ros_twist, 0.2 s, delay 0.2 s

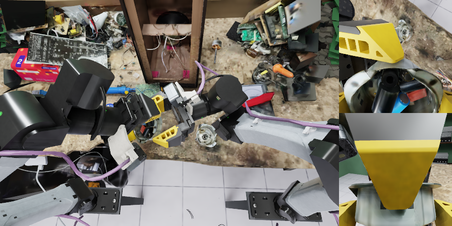R 169 72 283, -39 91 9, 91 40 -7, 71. L 162 86 294, 21 -59 -78, -38 69 -62, 75. Camera 0 -6 726, 41 7 -91, 3 -100 -7

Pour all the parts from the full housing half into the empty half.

right_twist: {linear: {x: -0.001, y: -0.001, z: 0.000}, angular: {x: 0.00, y: 0.00, z: 0.00}}
right_gripper: {position: 0.061}
left_twist: {linear: {x: 0.000, y: 0.000, z: 0.000}, angular: {x: 0.00, y: 0.00, z: 0.00}}
left_gripper: {position: 0.093}
